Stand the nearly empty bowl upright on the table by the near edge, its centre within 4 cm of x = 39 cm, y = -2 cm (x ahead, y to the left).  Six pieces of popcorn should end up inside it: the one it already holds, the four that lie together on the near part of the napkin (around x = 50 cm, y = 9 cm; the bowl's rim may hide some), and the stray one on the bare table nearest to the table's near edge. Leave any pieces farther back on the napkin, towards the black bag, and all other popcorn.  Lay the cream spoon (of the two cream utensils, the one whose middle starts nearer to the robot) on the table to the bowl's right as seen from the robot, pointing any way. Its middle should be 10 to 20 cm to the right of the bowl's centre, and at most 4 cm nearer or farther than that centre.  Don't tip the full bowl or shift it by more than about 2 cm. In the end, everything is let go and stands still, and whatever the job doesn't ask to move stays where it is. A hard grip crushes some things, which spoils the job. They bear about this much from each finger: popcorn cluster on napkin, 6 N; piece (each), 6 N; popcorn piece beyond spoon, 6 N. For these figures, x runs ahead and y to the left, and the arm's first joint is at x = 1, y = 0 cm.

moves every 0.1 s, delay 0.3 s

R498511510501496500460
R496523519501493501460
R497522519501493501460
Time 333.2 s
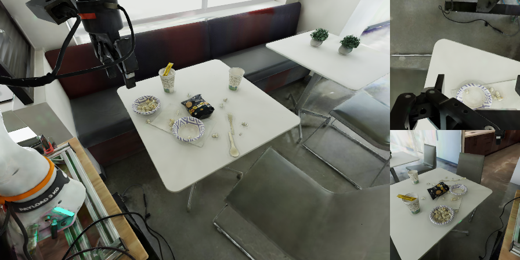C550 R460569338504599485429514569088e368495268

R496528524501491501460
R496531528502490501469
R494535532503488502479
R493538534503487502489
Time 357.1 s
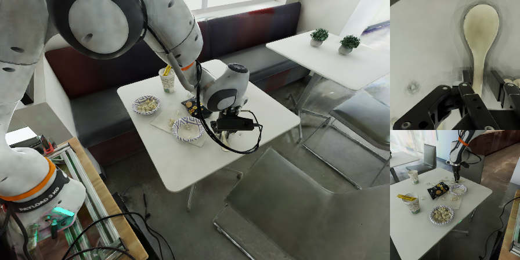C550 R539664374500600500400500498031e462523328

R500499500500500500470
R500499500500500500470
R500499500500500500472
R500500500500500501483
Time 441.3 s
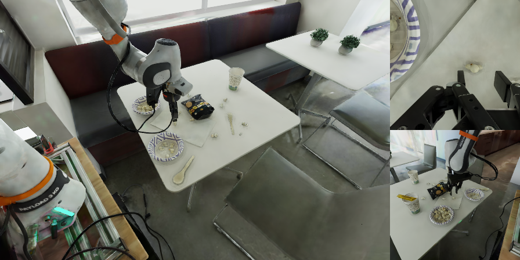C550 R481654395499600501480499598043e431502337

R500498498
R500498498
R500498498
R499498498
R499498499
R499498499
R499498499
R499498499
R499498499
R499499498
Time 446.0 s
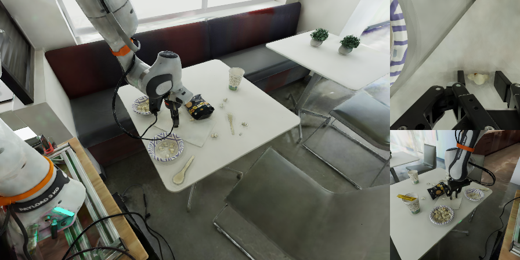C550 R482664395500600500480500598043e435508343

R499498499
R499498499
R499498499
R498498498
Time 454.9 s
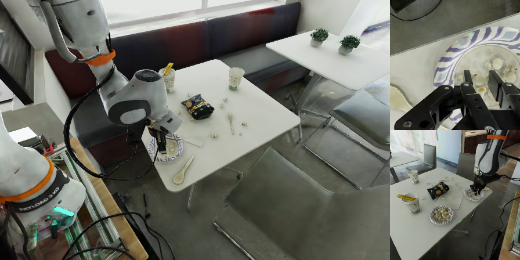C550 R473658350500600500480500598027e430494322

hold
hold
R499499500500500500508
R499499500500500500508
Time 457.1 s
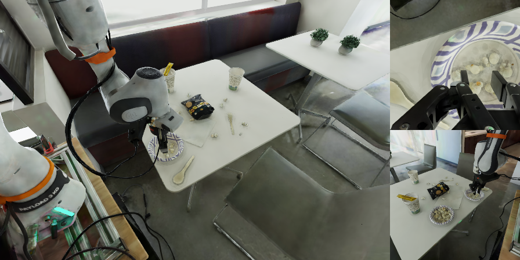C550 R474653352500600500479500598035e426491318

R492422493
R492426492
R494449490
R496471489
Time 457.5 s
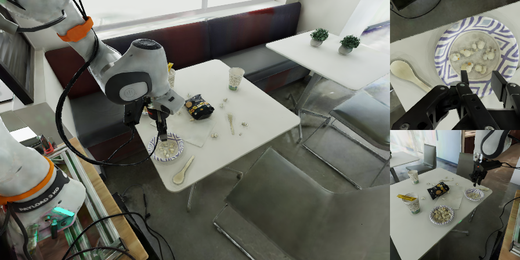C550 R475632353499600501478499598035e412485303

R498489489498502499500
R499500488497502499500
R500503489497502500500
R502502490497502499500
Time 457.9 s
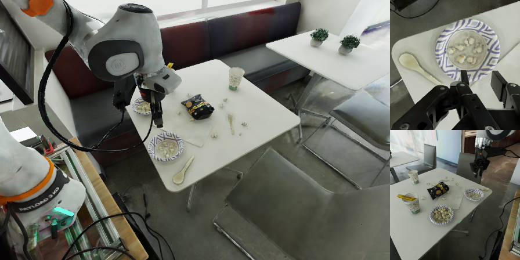C550 R473619354499600503478497598035e401483292

R502500493
R502500496
R501499498
hold
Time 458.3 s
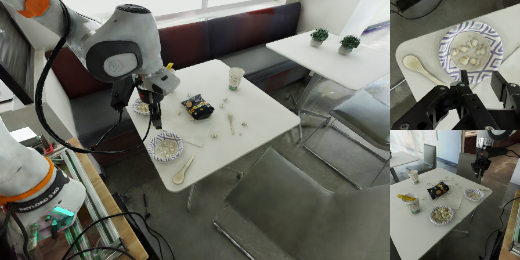C550 R473619351500600501479499598035e400483291

hold
hold
hold
hold
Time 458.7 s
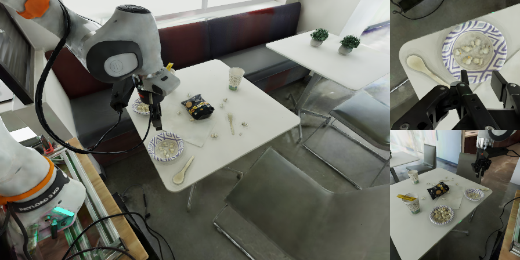C550 R473620351500600500480500598035e400483291

hold
hold
hold
hold
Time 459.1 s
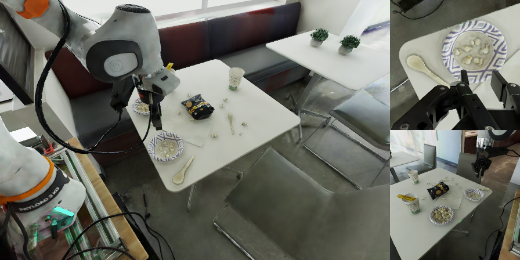C550 R473619351500600500480500598035e400483291

hold
hold
hold
hold
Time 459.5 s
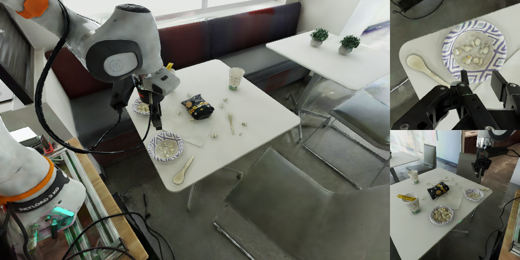C550 R473619351500600500480500598035e399483291

hold
hold
hold
hold
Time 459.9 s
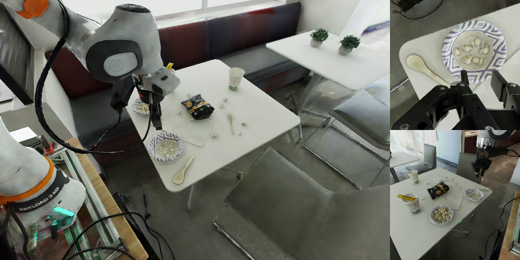C550 R473619351500600500480500598035e399483291

done
